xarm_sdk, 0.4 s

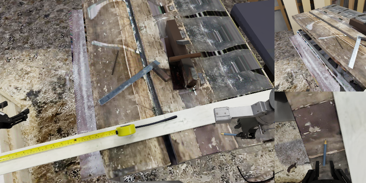R 318 -300 70, 0 3 -100, 100 -9 0, 23. L 368 428 206, 77 -29 -57, -37 -93 -2, 70. Camera 111 67 758, 48 -2 -88, -3 -100 0
right.set_servo_cartesian([318.4, -300.5, 69.7, -179.8, -1.9, 84.7])
right.set_gripper_position(272)
left.set_servo_cartesian([367.9, 428.0, 206.1, -177.7, -55.2, -23.9])
left.set_gripper_position(850)

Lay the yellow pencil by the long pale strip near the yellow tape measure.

right.set_servo_cartesian([319.7, -310.0, 60.5, -179.9, -16.8, 83.8])
right.set_gripper_position(262)
